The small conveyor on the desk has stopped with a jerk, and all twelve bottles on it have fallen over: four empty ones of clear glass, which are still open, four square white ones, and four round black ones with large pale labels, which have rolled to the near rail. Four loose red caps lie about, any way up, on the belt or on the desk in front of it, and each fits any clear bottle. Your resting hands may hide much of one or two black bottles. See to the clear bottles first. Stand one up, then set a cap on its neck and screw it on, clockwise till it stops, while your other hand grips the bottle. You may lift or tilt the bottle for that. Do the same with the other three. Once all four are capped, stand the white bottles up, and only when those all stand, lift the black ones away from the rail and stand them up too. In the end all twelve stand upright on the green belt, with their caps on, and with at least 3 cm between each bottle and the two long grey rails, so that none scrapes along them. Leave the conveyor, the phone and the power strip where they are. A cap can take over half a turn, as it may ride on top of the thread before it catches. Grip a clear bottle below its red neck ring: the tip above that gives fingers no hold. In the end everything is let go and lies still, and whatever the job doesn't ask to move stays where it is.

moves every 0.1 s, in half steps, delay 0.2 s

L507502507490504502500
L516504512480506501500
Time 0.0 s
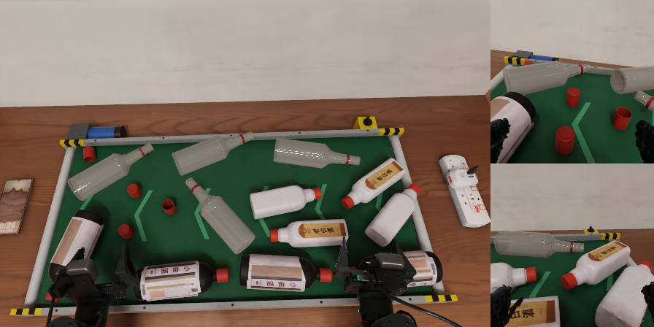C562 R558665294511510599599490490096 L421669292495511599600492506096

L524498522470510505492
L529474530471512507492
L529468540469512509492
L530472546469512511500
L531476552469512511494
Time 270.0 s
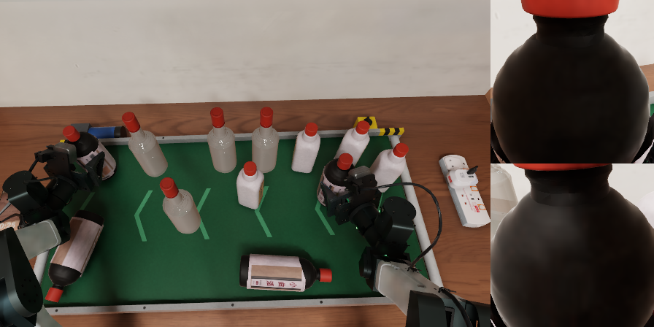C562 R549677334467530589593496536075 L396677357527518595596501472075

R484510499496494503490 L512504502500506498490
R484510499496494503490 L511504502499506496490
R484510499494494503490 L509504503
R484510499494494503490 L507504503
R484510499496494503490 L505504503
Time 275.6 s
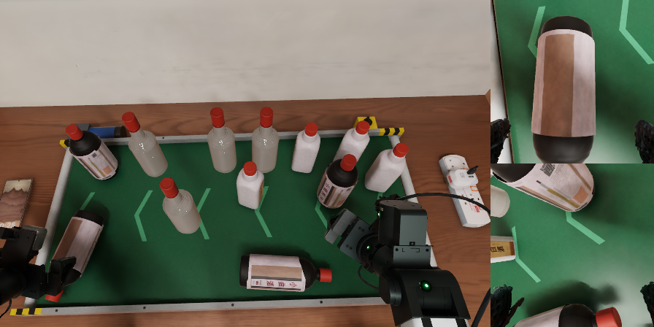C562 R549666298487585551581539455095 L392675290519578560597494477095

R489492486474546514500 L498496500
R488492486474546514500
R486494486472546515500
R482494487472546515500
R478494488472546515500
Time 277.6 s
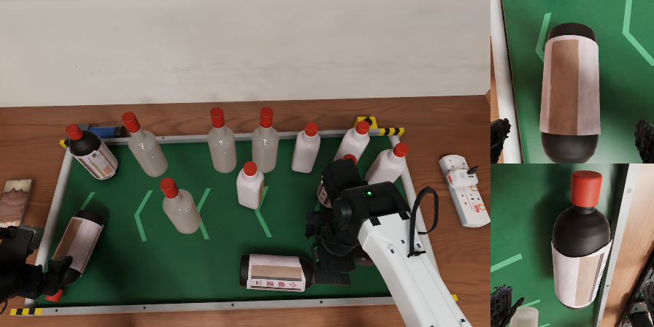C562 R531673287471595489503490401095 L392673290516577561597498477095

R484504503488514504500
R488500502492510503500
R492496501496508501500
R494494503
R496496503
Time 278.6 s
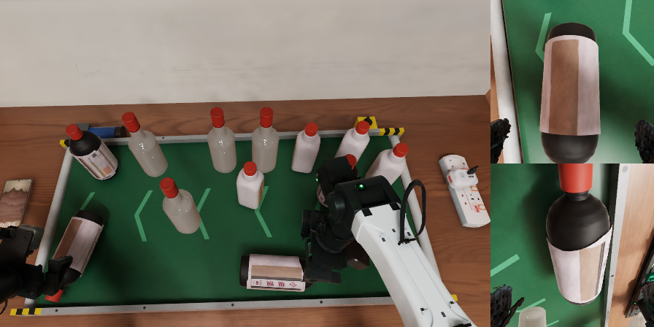C562 R528674287467593485495483402095 L392673290516577561597498477095

hold
R495518495 L500520498
R488536490 L497542496498502498500
R485552482498498498500 L504564489495502497500
R486556474 L513588482492504491500
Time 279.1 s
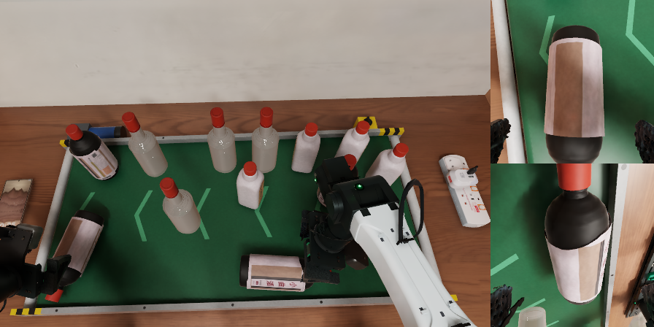C562 R527675287467593485495483402095 L390673291514577563597501477095

R486558478 L521592492490504488500
R487556480 L528586508490504488500
R493540483 L532566507492504487500
R495538483 L535562504489502486500
R496538487 L529562503490500488500
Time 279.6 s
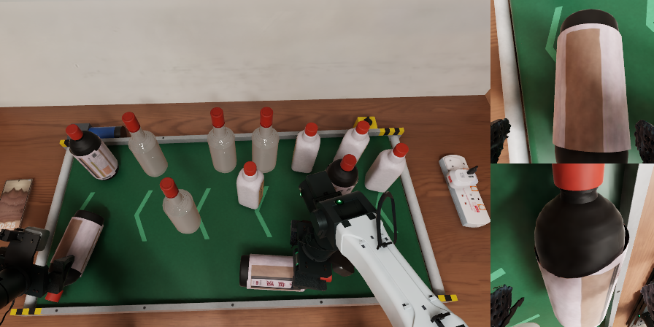C562 R523685285467593485496483402095 L388682293512576564597504476095

R495540485 L529564503488500488500
R497534484 L530560497486498486500
R497530484 L530556495488498486500
R498528486 L527552493488498488500
R498528486 L527554491488498488500
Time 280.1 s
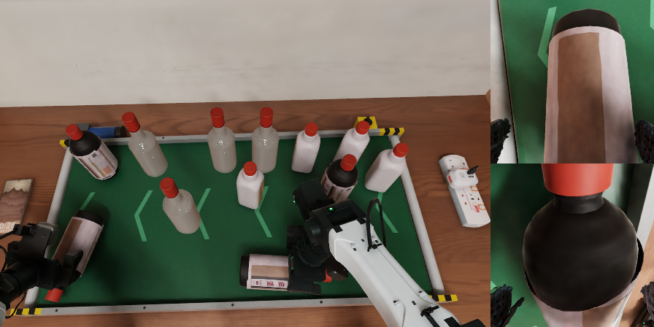C562 R522690285467593485496483402095 L390687297513575564597504475095

R500528486 L525554492488498488500
R500528486 L523556492486498490500
R500524486 L523554490486498490500
R502520486 L520548487487498492500
R502514488 L517544481487498492500
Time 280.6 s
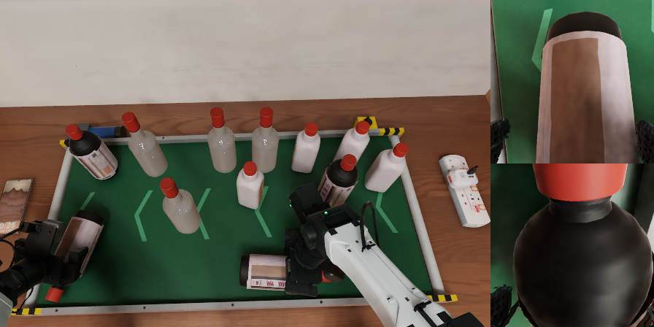C562 R521694284467593485495483402095 L391689300515575565597503475095

R504512489 L517542481487498492500
R502512489 L517542481487498492500
R502512489 L517542481487498492500
R503510491 L515532483489500494500
R501506496 L511516492495500497500
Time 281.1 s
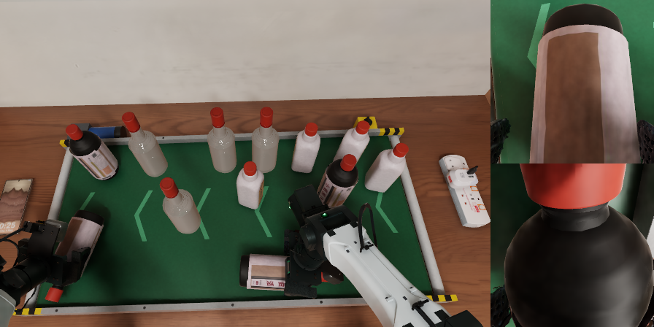C562 R520695283468593485495482402095 L392692299515576563597501476095

L508506497
L506502499
hold
hold
hold
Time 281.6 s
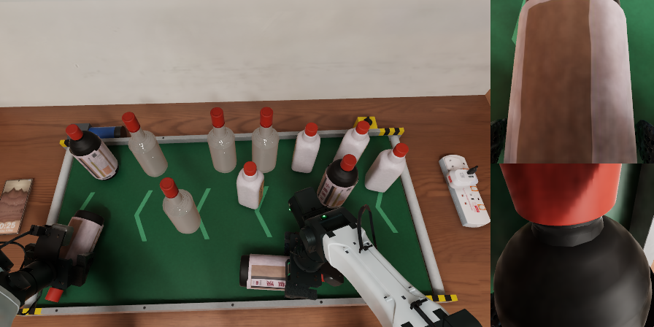C562 R521696283468593484495481402095 L393695298516578560597498476095

R500500500500498502460 L500498502502500500460
R500500500500498502460 L500498502502500500460
R500500500500498502460 L500498500500502500460
R500498500500500500460 L502498502500502498460
R500498498500500500460 L502498502502502500460
R500468498 L500466500
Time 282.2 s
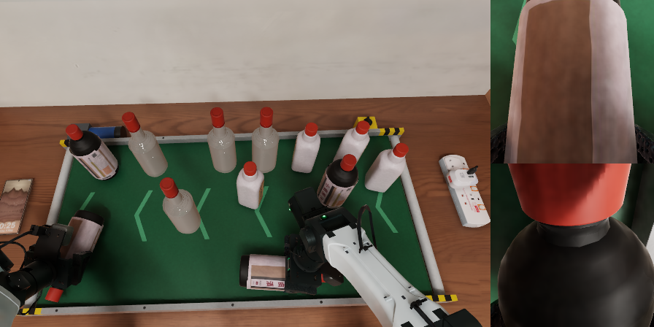C562 R521696283468593484495482402075 L393695298516578560597498476075

R500436498 L498434498502500498490
R512406510509496494490 L495402505499506508490
R519386539527490493490 L486376523502512522490
R536396555538482486490 L470372539504520538490
R549416553541476477490 L470384541501528544490
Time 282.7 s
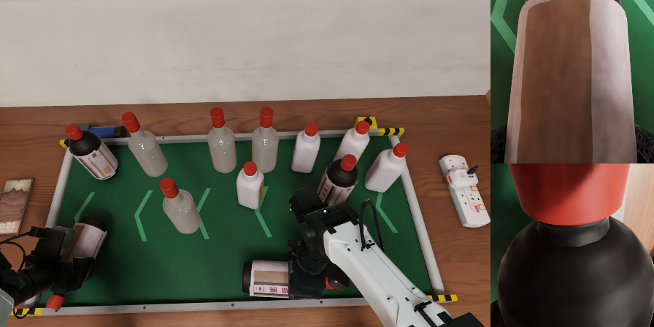C562 R523690279472593477495475403075 L396692293522583551597489477075

R563438552542474471490 L473408531495530545490
R574446553543474466490 L474422525491530546490
R578444554543474464490 L469432523489530546490
R578442554542472463490 L469438523485528545490
R580442554542472461490 L469442521485528545490
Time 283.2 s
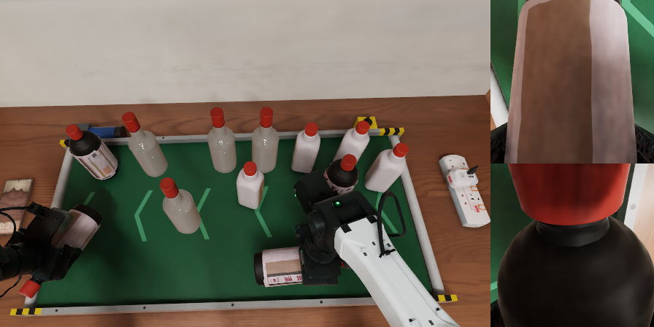C562 R531680286488599490508491401075 L395678296512591539592504462075

R582440553542472459490 L469442521485528545490
R582438555544474458490 L467440520483528545490
R583438557543474456490 L467440520483528545490
R584438553541474455490 L465442520483528545490
R588440544537476453490 L464442518483526545490
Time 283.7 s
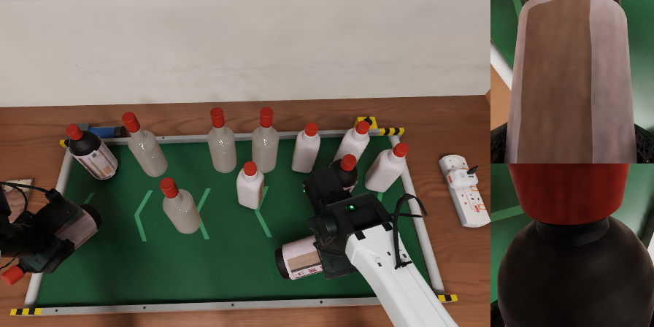C562 R542675293508599508525506403075 L395673298498598521581514443075

R590442540534476450490 L464444518481526546490
R589438538534476448490 L466442518481526546490
R587436538534478448490 L464442516481526546490
R587432536532480446490 L464442516481526546490
R585428533531480444490 L464440516480526548490
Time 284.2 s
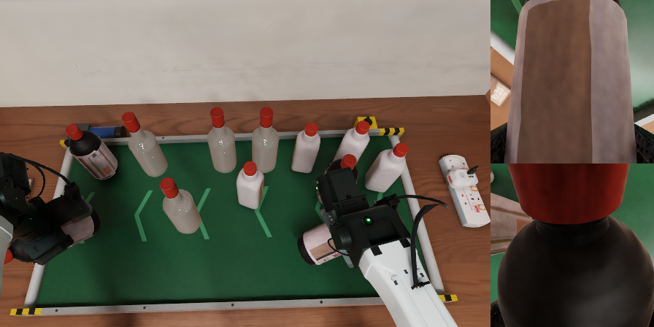C562 R553671302525592530544517412075 L394669300480598506565518426075

R584426531531482444490 L464440516480526548490
R584424527529484442490 L464440516480526548490
R581422525529486442490 L462440516480526548490
R577422522527486441490 L464442516478526548490
R574420518527488441490 L464442516478526548490
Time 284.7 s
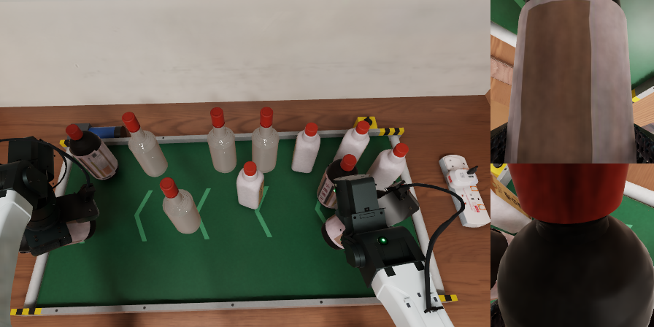C562 R563665310539577551562519424075 L393665301461592495547515413075

R571424514525490441490 L464442516476526549490
R569426513525492441490 L464442516476526551490
R566436509523492441490 L464448518476526551490
R562444508521492442490 L466454518476526551490
R551480502516496451490 L468486515479522546490
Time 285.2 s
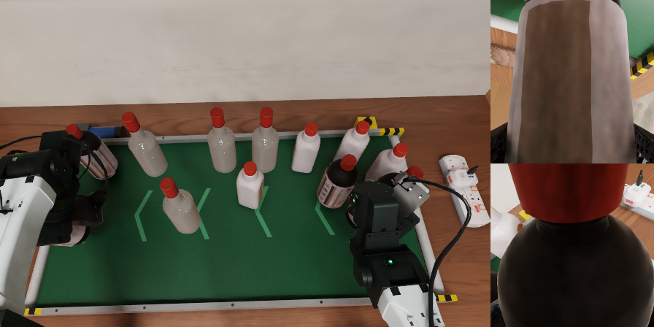C562 R571660317549553569576512437075 L392664303442581488528506404075

R538512498512498462490 L469518511481520542490
R525536494506502475490 L472542503483512533490
R520542497502504486490 L475540496486508525490
R516518497503506491490 L477516498491504522490
R516500501509506494490 L478502500495504519490
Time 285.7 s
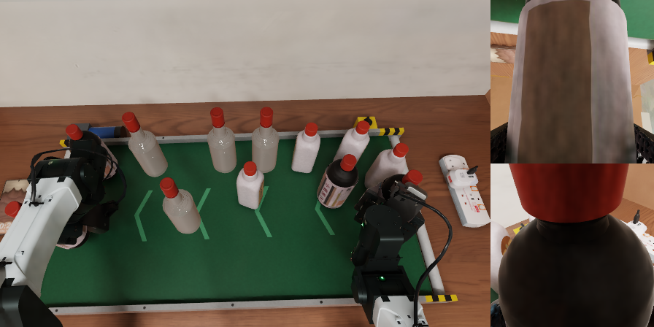C562 R577667318554535576582499443075 L391672306430570488516499401075

R517488503513508496490 L478500502497504521490
R515482504512508496490 L480496501497504519490
R514486502510508496490 L480494499495504519490
R513482504513508496490 L480492501495504519490
R511488504512506496490 L480492501495502519490
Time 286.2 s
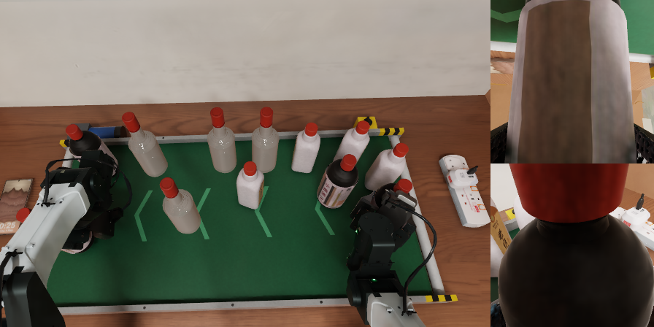C562 R577675318554537576582496444075 L390679305429569487516499401075

R511490502508506497490 L480490501495502517490
R510496500506506499490 L480488503497502519490
R510502500504506499490 L480494503499502516490
R510508500504506499490 L480500503499502516490
R508510499 L482502503498502514490
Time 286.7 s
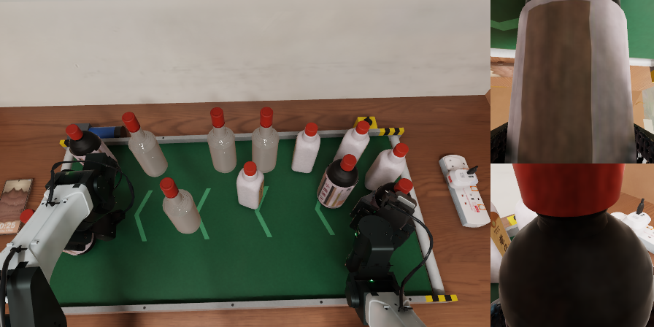C562 R577675319554532577582498443075 L390681305428568487515497401075

R508512497 L482502501500500512490
R508512497 L480502501500498510490
R506510497 L480500501502496510490
R506510497 L480502501501496508490
R506510497 L480500501501496508490
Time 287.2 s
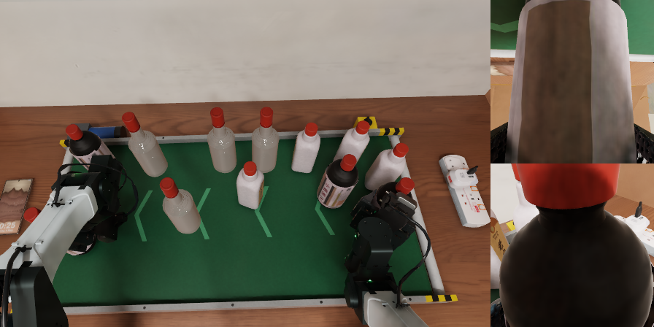C562 R578675319556530578581499442075 L391681305425566489512496401075

R506510497 L480500501501496508490
R506510497 L480502501501496508490
R506510497 L480500501501496508490
R504510497 L492500501501496508490
R506510497 L503502504501496508490
R506510497496504501521 L503502504501496508522
R504510497496504501521 L496500503501496508522
R504510497496504501518 L494500503501496506518
R506492499 L494498501
R506490499 L494498503
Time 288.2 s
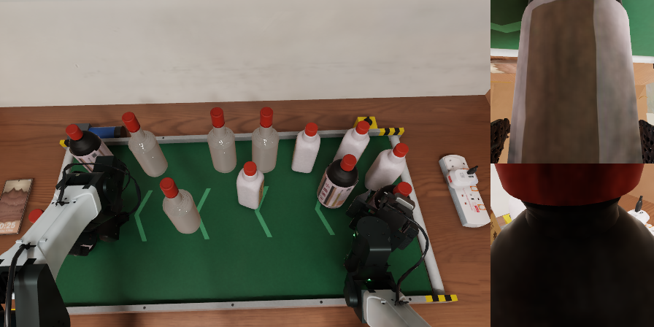C562 R578677319556532577581497442095 L392682306424564489513498401094

R504490499 L492498503
R491472485 L513478506
R479454471 L534458507
R462424454508502501500 L555430515506500499500
R450410443512502500500 L573410524514500498500
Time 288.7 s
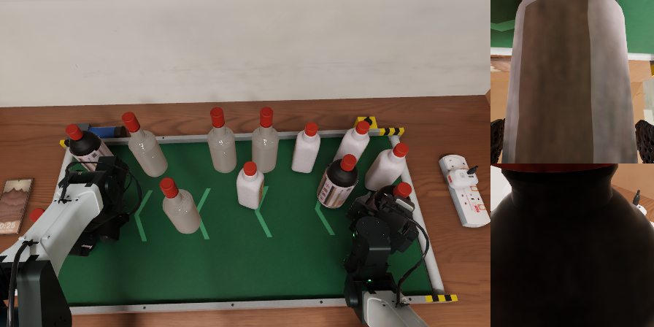C562 R578678317556535575581495441095 L392681304423562486514494401095

R478410439519502507500 L557418523520496487500
R510416438524504512500 L537434518527494477500
R524426439523502516500 L522442509523494470500
R531442442522498521500 L520444499525498467500
R534452446520492525500 L519442495529500467500
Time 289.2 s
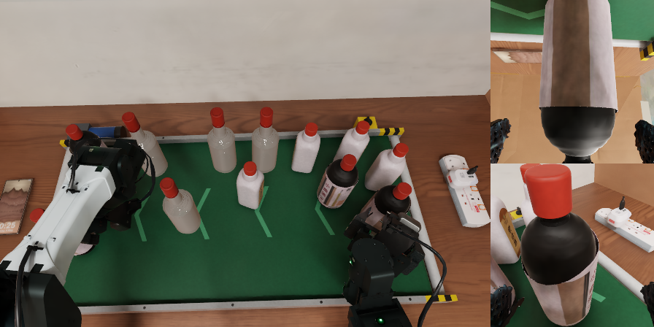C562 R573666302555535576581498442095 L403667308426567489513497401095

R529454453522488525500 L521448494529504469500
R517454455524482524500 L521454494533506466500
R507450454526478524500 L521458494536506463500
R488454478523476516500 L516466489526504471500
R469460507517472507500 L519480483522504472500
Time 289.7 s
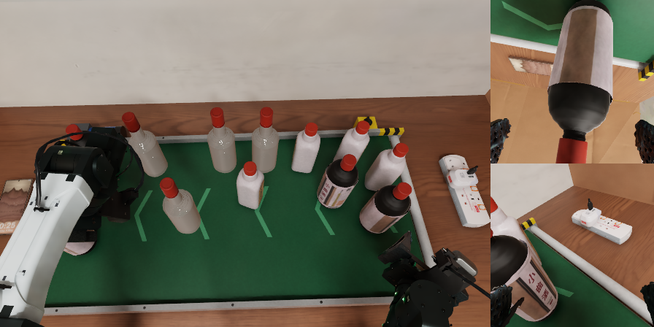C562 R586660286557536574574517435095 L407659308440580501515513402095

R461472521510472500500 L524492486525504469500
R474476513506482499500 L528494485533502466500
R483474507506488497500 L534488484536502463500
R489474506505490495500 L536492484538502463500
R492478503505492495500 L538498486538500463500
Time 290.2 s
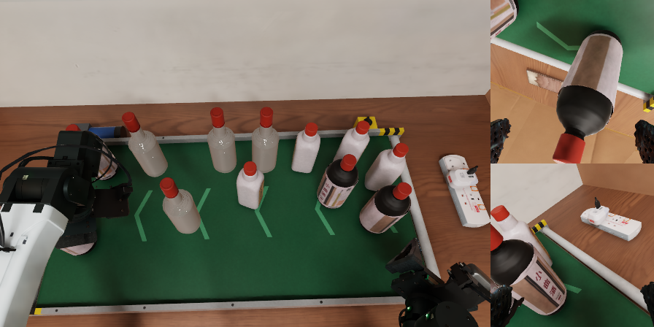C562 R585658284549535580577527442095 L410656308456587519519530407095

R496486503503496495500 L538502486536498462500
R500490500 L538500487538498461500
R502494500 L539502489538498461500
R502496500 L541502489538498461500
L541502489538498461500
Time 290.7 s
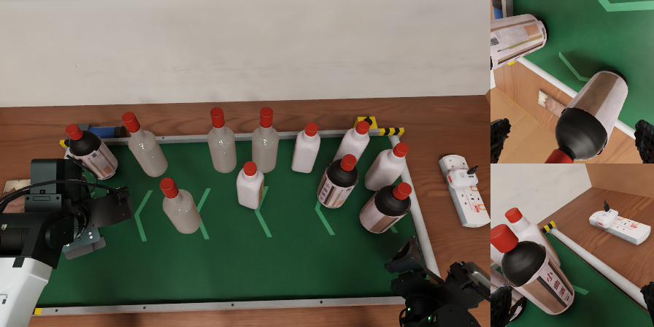C562 R583655284546532583580527446095 L416655308473586543528550418095

L539502489536496462500
L529502489523498470500
L525502490522498472500
L523502494524498474500
L525500492524498474500
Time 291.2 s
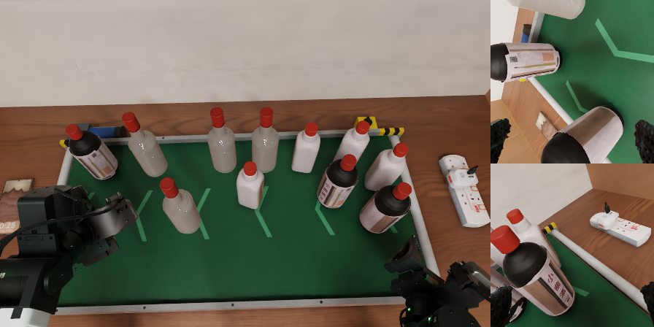C562 R583655284546532583580526446095 L421656307488577562541561432095

L525498492526498473500
L525498492528498471500
L523502490522500476500
L516500489513500482500
L511500492506502489500
